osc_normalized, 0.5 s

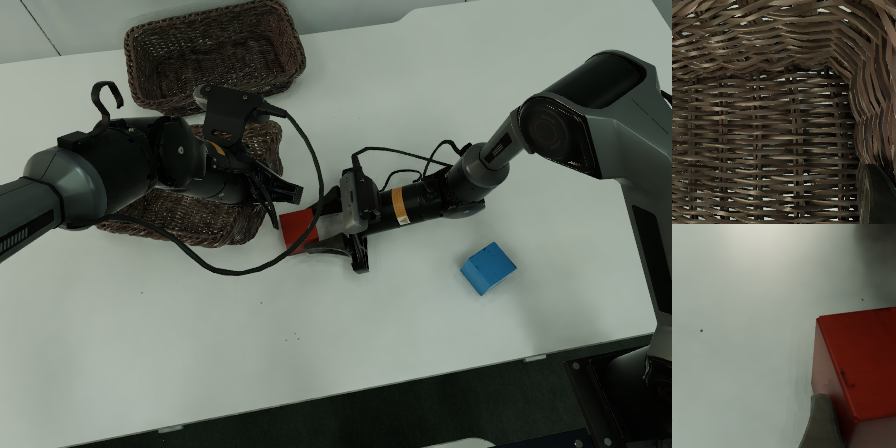R 306 31 27, 11 91 -40, 99 -12 1, 52. L 321 90 157, 30 -33 -90, -52 -84 14, 13. Camera 7 56 689, 41 -9 -91, -20 -98 0

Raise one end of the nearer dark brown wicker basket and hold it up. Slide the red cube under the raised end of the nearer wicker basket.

[-0.014, 0.258, -0.002, -0.011, -0.001, -0.051, 0.76, 0.000, 0.000, 0.000, 0.000, -0.003, -0.003, 1.00]
